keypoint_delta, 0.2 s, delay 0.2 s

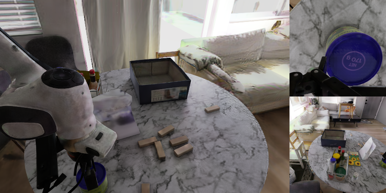R -159 500 320, -4 100 8, -40 -8 91, 88. Camera 571, 0 57 82, 100 -1 0

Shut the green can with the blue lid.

R498501502502499496498499504
